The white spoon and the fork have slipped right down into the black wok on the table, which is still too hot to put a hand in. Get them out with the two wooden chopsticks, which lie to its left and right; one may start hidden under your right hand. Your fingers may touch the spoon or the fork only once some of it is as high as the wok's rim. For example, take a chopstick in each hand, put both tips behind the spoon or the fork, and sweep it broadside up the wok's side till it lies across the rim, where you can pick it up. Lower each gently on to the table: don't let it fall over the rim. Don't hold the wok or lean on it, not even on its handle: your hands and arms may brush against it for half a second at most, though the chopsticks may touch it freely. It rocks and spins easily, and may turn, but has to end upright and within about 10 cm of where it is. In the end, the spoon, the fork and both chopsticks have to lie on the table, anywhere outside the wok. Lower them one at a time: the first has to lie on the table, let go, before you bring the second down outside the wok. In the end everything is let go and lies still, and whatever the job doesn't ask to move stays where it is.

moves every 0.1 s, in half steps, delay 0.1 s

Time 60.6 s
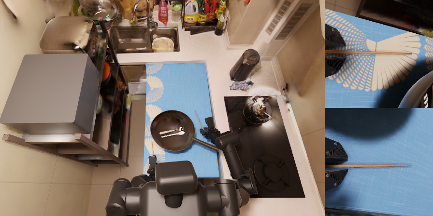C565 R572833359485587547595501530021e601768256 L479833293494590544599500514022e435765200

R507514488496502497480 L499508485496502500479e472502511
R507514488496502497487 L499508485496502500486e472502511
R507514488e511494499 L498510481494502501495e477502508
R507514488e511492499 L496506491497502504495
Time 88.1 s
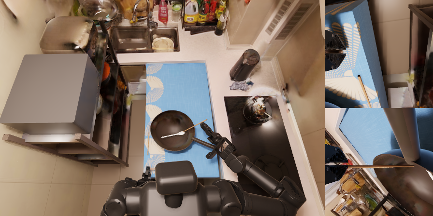C565 R559785355457539582424436490005e633724239 L468829289503581558511442580008e420750190

L499506498
hold
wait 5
R497506499 L499500498500500500508
R497512499
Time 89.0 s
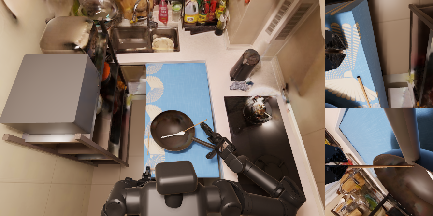C565 R559785355457539582424436490005e633725239 L468830289502581558511442580008e420750190

R493520499 L500496496500500500514
R493524499 L500490496500500500511
R491524500 L499470489503502501518
R491522500 L501454484503502501513
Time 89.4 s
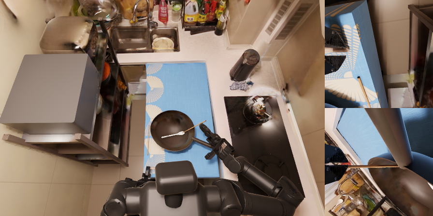C565 R557790354457539581423437490005e632728239 L468828288502581559513441580020e419748190

R491520500 L504446494511508504513
R493518499 L503440512518512505508
R489514501 L503444534526518508507
R484512499502500499496 L505448553534524511505
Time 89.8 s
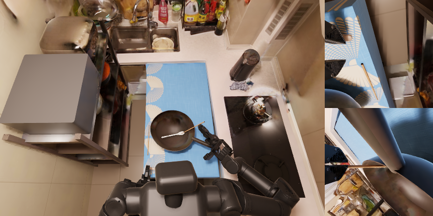C565 R556793354457539581423436490005e630733238 L468817290504573568522433571032e414744190

R474510497 L504452560538524515505
R469510495498502496496 L503454563537524518500
R463508491 L505458562538520524500
R458506491501500497496 L504458565541514531500e525530506
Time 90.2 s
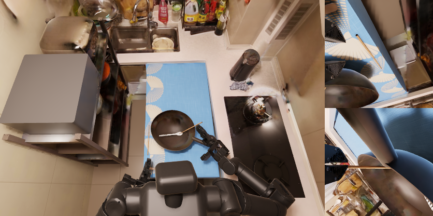C565 R552795354459539582422438490005e628738238 L469808300508556582539422549036e410746193

R458504491 L508464558541510536500e545538501
R457504489 L508466558542508538500
R461506487 L506470555539508535500
R464508488496502502496 L504470551537506531500
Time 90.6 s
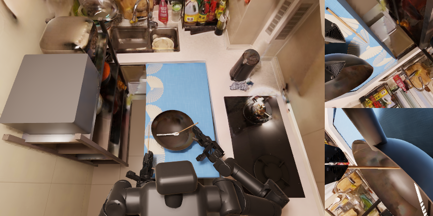C565 R544795352459539583421439490005e625744237 L471800313505529596565426519037e417753195

R471508489 L503476539526504523500
R475508490 L501486526516502515500
R486504493 L500490513510500506500
R491504495 L500494504
